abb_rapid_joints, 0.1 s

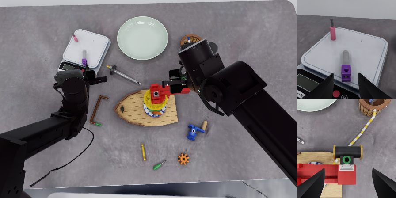R joints 32 103 98 -57 12 24, 394 -103 194, 47 7 -88, 9 -100 -3, 58. L joints -14 110 47 43 -21 -7, 490 244 80, 93 13 -35, 14 -99 1, 29. Camera 148 13 748, 32 0 -95, 0 -100 0
T_ROB_R: MoveAbsJ [32.5,103.4,97.7,-56.6,12.2,24.1], vmax, fine, tool0;
T_ROB_R: g_MoveTo 58.3;
T_ROB_L: MoveAbsJ [-14.2,109.7,47.2,43.0,-21.4,-7.4], vmax, fine, tool0;
T_ROB_L: g_MoveTo 28.7;

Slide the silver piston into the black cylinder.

T_ROB_R: g_MoveTo 57.7;
T_ROB_L: g_MoveTo 28.6;
